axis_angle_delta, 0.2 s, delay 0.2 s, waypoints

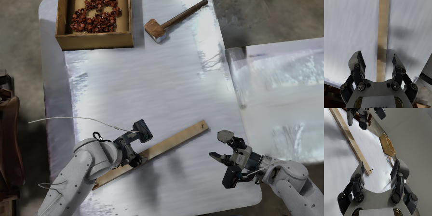R 379 -142 171, 58 80 -12, 56 -29 78, 76. L 413 100 88, 26 -54 -80, -91 -42 -1, 80. Camera 118 60 1209, 36 -4 -93, -12 -99 0

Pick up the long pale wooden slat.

right position: -1.1 0.7 -0.4; rotation: -0.56 -0.44 0.70 4.5; gripper: 7.5
left position: -0.9 -0.9 -1.2; rotation: 0.36 0.27 -0.89 3.6; gripper: 8.0
